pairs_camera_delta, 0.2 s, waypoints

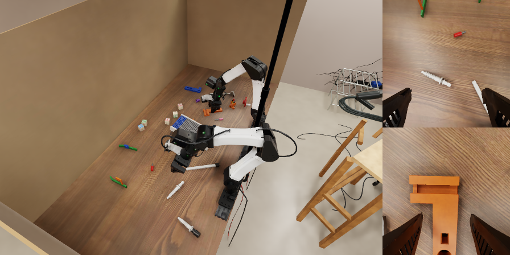R 141 -131 1551, -26 70 66, -17 -71 69, 62. L -65 158 1022, -48 49 73, 31 -68 66, 91. Camera 1046, 0 -70 -72

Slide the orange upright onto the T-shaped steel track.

R: position x=+7 y=+15 z=+7 rotation rx=-0.6 ry=+1.9 rz=-1.0 grip=+1 | L: position x=+0 y=+0 z=+0 rotation rx=+0.0 ry=-0.1 rz=+0.1
